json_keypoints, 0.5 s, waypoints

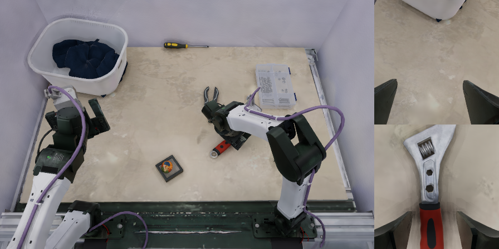R 312 -170 25, 37 -45 -81, -75 -66 3, 60. L 270 312 217, 86 21 -47, 29 -95 10, 88. Camera -162 15 962, 49 -1 -87, -1 -100 1
{"right": {"points": [268.0, -115.1, 122.1, 341.9, -143.5, 23.5, 282.0, -195.8, 25.8]}, "left": {"points": [167.1, 286.4, 273.8, 285.6, 260.6, 222.6, 253.9, 363.3, 211.5]}}

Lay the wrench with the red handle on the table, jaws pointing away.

{"right": {"points": [269.3, -113.4, 120.6, 343.6, -141.0, 22.1, 283.7, -193.2, 23.7]}, "left": {"points": [167.1, 286.4, 273.8, 285.6, 260.6, 222.7, 253.9, 363.3, 211.6]}}
